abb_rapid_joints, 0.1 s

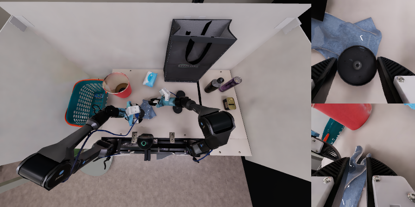R joints 15 112 -48 98 55 -98, 315 13 53, 14 89 -43, 61 -42 -67, 29. L joints -19 81 -35 -46 39 94, 220 94 44, 12 -53 -84, -98 -19 -1, 72. Camera 110 -25 690, 28 0 -96, 1 -100 0
T_ROB_R: MoveAbsJ [15.4,112.2,-48.2,98.2,55.2,-98.0], vmax, fine, tool0;
T_ROB_R: g_MoveTo 29.3;
T_ROB_L: MoveAbsJ [-19.0,81.2,-35.3,-45.7,39.5,93.8], vmax, fine, tool0;
T_ROB_L: g_MoveTo 72.3;

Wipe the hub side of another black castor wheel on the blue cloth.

T_ROB_R: MoveAbsJ [16.2,112.5,-48.2,97.0,54.8,-97.6], vmax, fine, tool0;
T_ROB_R: g_MoveTo 27.8;
T_ROB_L: MoveAbsJ [-19.1,80.9,-35.6,-45.2,41.4,93.6], vmax, fine, tool0;
T_ROB_L: g_MoveTo 54.9;
